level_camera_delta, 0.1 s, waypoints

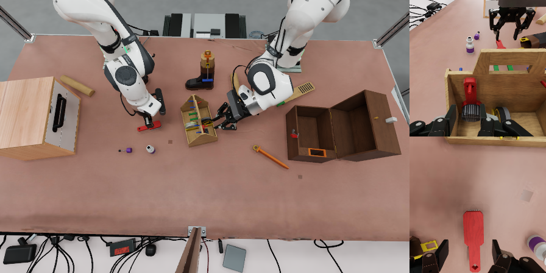R -278 843 379, -5 100 -1, 26 0 -96, 64. L 52 781 332, -76 62 -18, -23 0 97, 36. Camera 936, 0 95 32, 100 0 0

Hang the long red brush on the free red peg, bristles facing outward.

R506510500501496495501 L500500501500499500499
